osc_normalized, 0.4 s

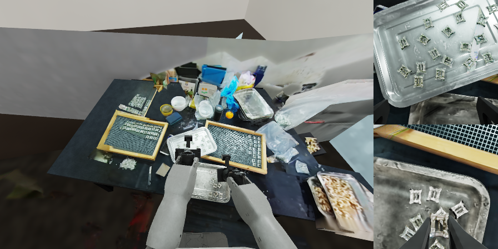R 454 -145 75, 46 10 -88, 6 -100 -8, 19. L 547 45 137, 56 -3 -83, -4 -100 0, 89. Base. Camera 160 62 943, 59 -1 -81, -1 -100 1

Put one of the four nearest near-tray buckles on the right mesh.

[0.512, -0.473, -0.024, -0.006, 0.008, 0.013, 0.78, 0.000, 0.000, 0.000, 0.000, 0.000, 0.000, -0.98, 0.000, 0.000, 0.000]
